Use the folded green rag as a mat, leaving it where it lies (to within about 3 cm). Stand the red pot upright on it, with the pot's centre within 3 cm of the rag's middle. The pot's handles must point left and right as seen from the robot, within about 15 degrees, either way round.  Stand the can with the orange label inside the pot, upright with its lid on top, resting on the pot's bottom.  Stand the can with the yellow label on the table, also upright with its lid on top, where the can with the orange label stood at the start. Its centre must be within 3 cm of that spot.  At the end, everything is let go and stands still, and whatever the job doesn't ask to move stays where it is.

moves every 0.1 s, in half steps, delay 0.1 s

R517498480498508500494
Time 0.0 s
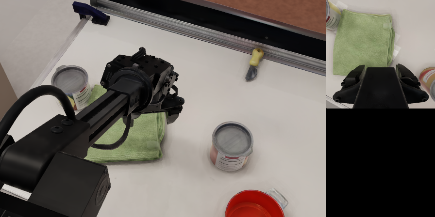C556 R495632334494597521401497487056

R536500461494520497494
R558500436488538498487
R577496417484552496490
R582494411483558493486
R578494411482560495490
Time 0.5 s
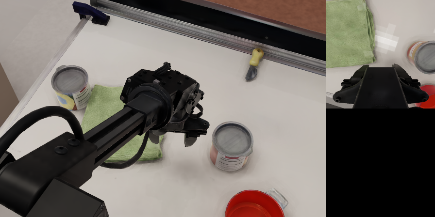C556 R506631323500599514401498513040

R576500410482558495494
R578504411482558495500
R562512426486544496500
R549520441490532497500
R529524466494518497500
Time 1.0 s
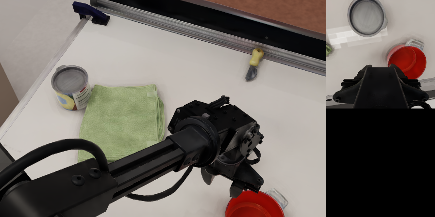C556 R525631303506600499417506555032

R513530482496510499500
R501526492
R499520492
R501512492
R501508492
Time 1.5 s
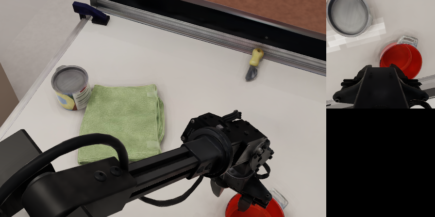C556 R526635302507600498419506558032

R501508492
R501508492
R501508492
R501504494
hold
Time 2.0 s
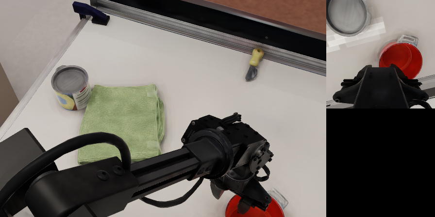C556 R526636301507600498419507558032

hold
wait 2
R497522504500500500493
R497544508500500500493
R495544505
R496532501
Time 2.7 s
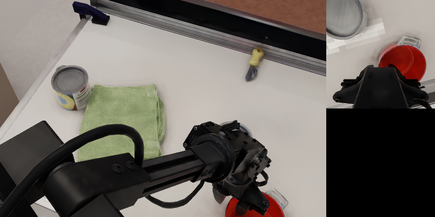C556 R527642301507600498420507560026

R498514502500498500474
R498504502500498500474
R498502502500500500488
hold
hold
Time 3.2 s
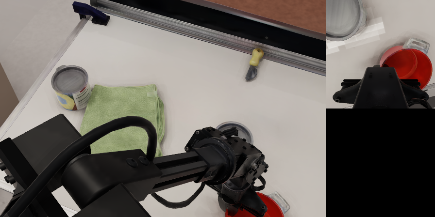C556 R527644301507600498420507560004

hold
R493478505
R489456508
R457446530500516500497
R433444555502530498497
R414462574504534499497
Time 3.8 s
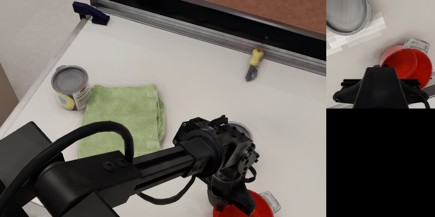C556 R518637304504600493429507570004

R409478581505540497497
R408486589504544499497
R411488594504546501497
R418490599502548502497
R422494604502548502497
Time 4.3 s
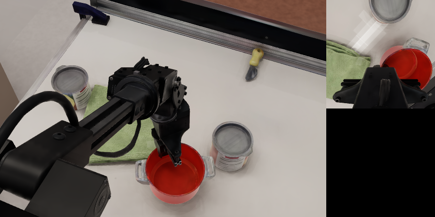C556 R498634325504600493470508595004

R431494609504546503497
R433494611502544502497
R445504597502536502497
R453516584503526505497
R473524546501514504497
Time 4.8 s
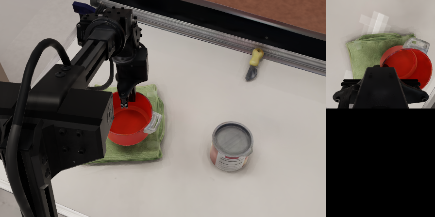C556 R485635349502600493508506599004

R487526518502506502497
R493520505
R493512505
R493504505
R493500503
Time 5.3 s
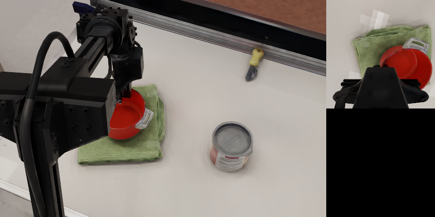C556 R484639352502600494510506599004

R493498503
R493498503
R493498503
R493498503
R495498503
R496498501
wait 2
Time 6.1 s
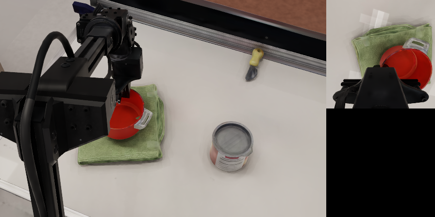C556 R483639352501600494511506599004

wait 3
R500500500500500500522
R500498502500500500522
R500496500500500500516
R500494500
R502466498
R504438499498498500500
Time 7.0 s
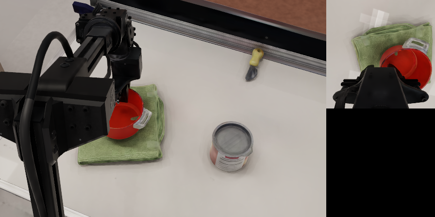C556 R483639351500600491511508599025

R535430485502472500500
R565430473508450501500
R585460456504444499505
R598484450502442498505
R593500449502440498500
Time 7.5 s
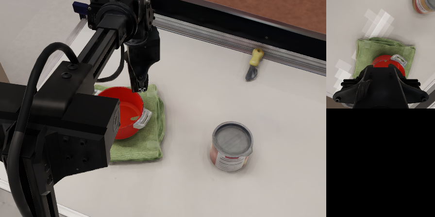C556 R494626345500600495466504594029

R588504453502440498500
R590506451502440498500
R593510449502440498500
R588518451502448498500
R582524452502456498500
